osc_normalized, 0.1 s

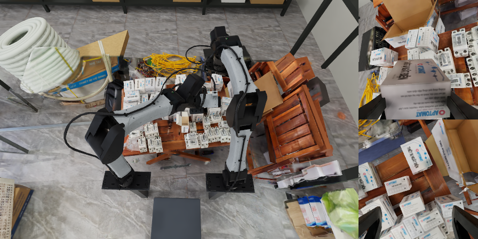R 465 -178 205, 36 -13 -93, -32 -95 0, 77. L 307 -117 188, 42 -60 -68, -87 -7 -48, 50. Camera -154 -7 869, 48 1 -88, 2 -100 0

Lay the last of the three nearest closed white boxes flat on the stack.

[-0.045, 0.014, 0.033, 0.004, 0.002, -0.074, -0.58, 0.031, -0.036, -0.011, -0.140, -0.018, 0.075, 0.08]
